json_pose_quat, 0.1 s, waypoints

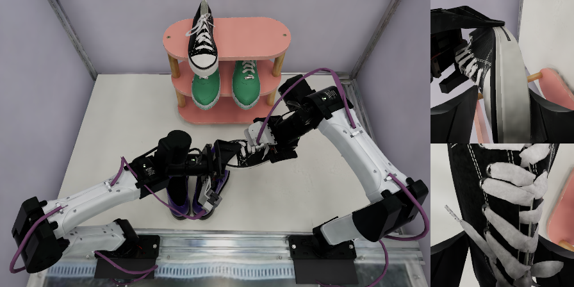R 234 -130 244, -1 55 -84, 91 34 21, 73. L 201 -27 270, 14 -94 -31, 4 32 -95, 53. Camera -165 7 947, 51 2 -86, 1 -100 -2
{"right": {"position": [0.234, -0.130, 0.244], "rotation": [0.160, -0.522, -0.804, -0.236], "gripper": 0.073}, "left": {"position": [0.201, -0.027, 0.270], "rotation": [0.069, -0.025, 0.809, -0.584], "gripper": 0.053}}

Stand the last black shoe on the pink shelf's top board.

{"right": {"position": [0.233, -0.132, 0.241], "rotation": [0.163, -0.524, -0.804, -0.229], "gripper": 0.038}, "left": {"position": [0.202, -0.032, 0.284], "rotation": [0.077, -0.023, 0.798, -0.598], "gripper": 0.013}}
